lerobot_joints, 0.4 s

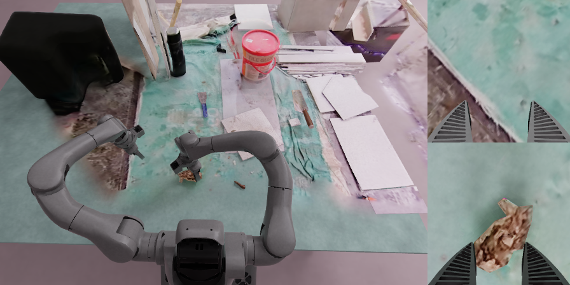R joints 59 -7 -110 -101 40 -49 60, 401 88 44, 0 -1 -100, 81 59 0, 77. L joints -96 61 154 -109 -82 62 -14, 506 400 92, 25 7 -97, -65 -73 -22, 99. Camera -88 -44 1187, 52 2 -86, 3 -100 -1
{"right_j1.pos": 59.2, "right_j2.pos": -6.5, "right_j3.pos": -109.6, "right_j4.pos": -100.8, "right_j5.pos": 40.2, "right_j6.pos": -48.7, "right_j7.pos": 59.5, "right_grip.pos": 64, "left_j1.pos": -96.4, "left_j2.pos": 60.6, "left_j3.pos": 153.8, "left_j4.pos": -108.9, "left_j5.pos": -81.7, "left_j6.pos": 61.7, "left_j7.pos": -14.1, "left_grip.pos": 82}

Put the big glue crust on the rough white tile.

{"right_j1.pos": 59.8, "right_j2.pos": -8.4, "right_j3.pos": -109.7, "right_j4.pos": -101.6, "right_j5.pos": 40.9, "right_j6.pos": -49.2, "right_j7.pos": 59.4, "right_grip.pos": 60, "left_j1.pos": -96.4, "left_j2.pos": 60.6, "left_j3.pos": 153.8, "left_j4.pos": -108.9, "left_j5.pos": -81.7, "left_j6.pos": 61.7, "left_j7.pos": -14.1, "left_grip.pos": 84}
